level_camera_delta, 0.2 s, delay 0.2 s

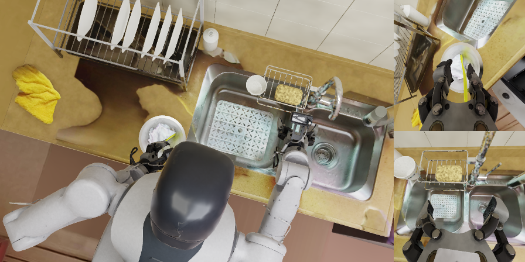R 343 1650 286, 18 59 79, 97 1 -23, 121. L -112 1726 207, 50 62 60, 32 51 -80, 32. Camera 1831, 0 99 15, 100 0 0

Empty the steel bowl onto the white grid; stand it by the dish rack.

L500505476499506508499
